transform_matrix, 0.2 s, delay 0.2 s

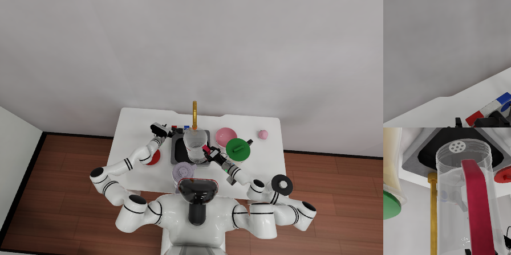R 333 -47 289, 66 67 -35, -71 70 1, 26. L 489 183 200, 74 -24 -63, -43 -89 -17, 56. Camera -23 16 1345, 42 2 -91, 5 -100 0
right matrix: -0.252 -0.710 0.658 0.333 -0.238 0.704 0.669 -0.047 -0.938 0.012 -0.346 0.289; gripper: 0.026
left matrix: 0.519 -0.428 0.740 0.489 -0.396 -0.888 -0.235 0.183 0.758 -0.171 -0.630 0.200; gripper: 0.056

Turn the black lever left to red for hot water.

right matrix: -0.249 -0.707 0.662 0.340 -0.243 0.707 0.664 -0.042 -0.938 0.004 -0.348 0.289; gripper: 0.000
left matrix: 0.518 -0.428 0.741 0.488 -0.397 -0.887 -0.235 0.183 0.758 -0.172 -0.629 0.205
